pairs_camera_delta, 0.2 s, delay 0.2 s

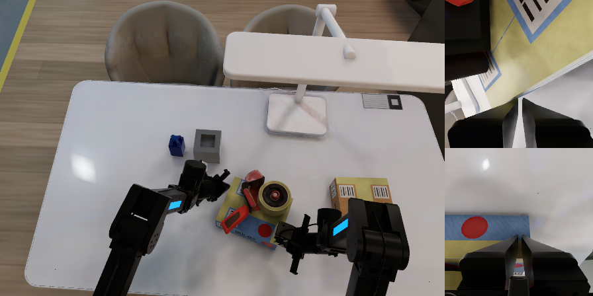R 181 289 1047, -55 22 80, -35 81 -47, 0. L 18 128 1133, 66 0 75, -59 62 52, 0. Camera 1104, -1 -49 -87

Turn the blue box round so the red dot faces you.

R: position x=-22 y=+6 z=-10 rotation rx=+1.0 ry=-1.1 rz=+0.5 grip=+1 | L: position x=+27 y=+4 z=+2 rotation rx=-1.6 ry=+2.3 rz=+1.4
